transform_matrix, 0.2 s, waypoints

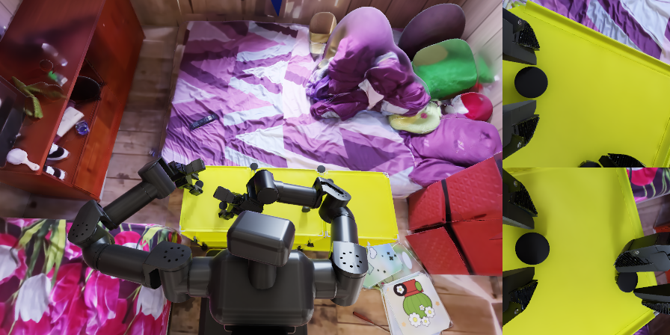R 288 153 16, 18 49 -85, 94 -34 0, 47. L 387 276 25, 12 -32 -94, -94 -34 0, 45. Camera 14 34 1181, 37 0 -93, 2 -100 1
right matrix: 0.294 0.939 0.178 0.288 0.800 -0.344 0.491 0.153 0.522 -0.002 -0.853 0.016; gripper: 0.047
left matrix: 0.317 -0.941 0.117 0.387 -0.886 -0.338 -0.318 0.276 0.339 -0.003 -0.941 0.025; gripper: 0.045

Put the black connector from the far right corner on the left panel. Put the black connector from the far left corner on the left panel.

right matrix: 0.293 0.939 0.181 0.290 0.796 -0.344 0.498 0.155 0.530 -0.002 -0.848 0.033; gripper: 0.054
left matrix: 0.316 -0.941 0.116 0.388 -0.886 -0.337 -0.318 0.276 0.339 -0.003 -0.941 0.031; gripper: 0.050
